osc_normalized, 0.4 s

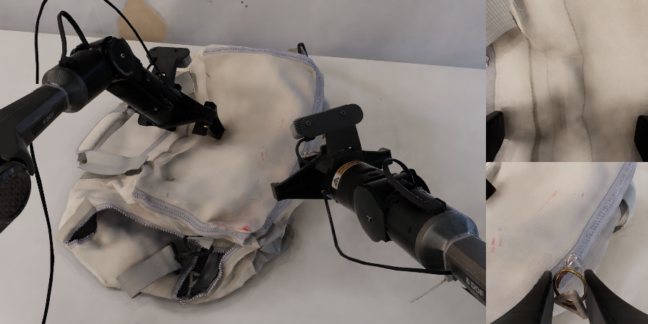R 416 -83 139, 66 32 -68, 46 -89 3, 23. L 508 115 73, 25 -43 -87, -33 -88 35, 94. Camera 0 -37 730, 56 8 -82, 13 -99 0

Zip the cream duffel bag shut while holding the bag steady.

[-0.335, 0.145, -0.070, -0.008, 0.014, 0.176, 1.00, 0.000, 0.003, 0.000, -0.001, -0.001, -0.001, -0.93]
